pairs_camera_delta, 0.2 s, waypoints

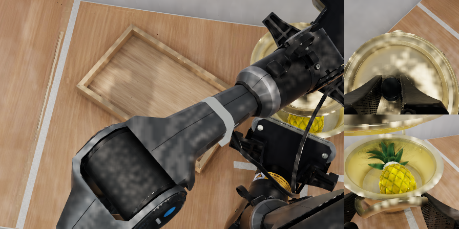R 196 32 923, 39 -53 76, 90 40 -19, 79. L 208 -79 855, 26 -7 96, 67 73 -13, 22. Camera 911, 0 -40 -92

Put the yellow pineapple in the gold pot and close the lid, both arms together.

R: position x=+0 y=+0 z=+0 rotation rx=+0.0 ry=+0.1 rz=+0.0 grip=-6 | L: position x=+27 y=+10 z=+11 rotation rx=+0.1 ry=+0.9 rz=+2.3 grip=-6
